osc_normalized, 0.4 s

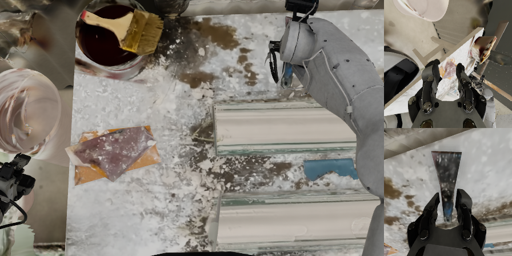R 607 -264 22, 33 -8 -94, -23 -97 0, 39. L 340 340 94, 62 -18 -76, 73 -23 65, 37. Camera 210 -12 1086, 20 -1 -98, -3 -100 0

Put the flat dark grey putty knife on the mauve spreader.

[-0.017, 0.026, 0.079, -0.003, 0.000, -0.003, 0.50, 0.000, 0.000, 0.000, 0.000, 0.000, 0.000, 0.37]
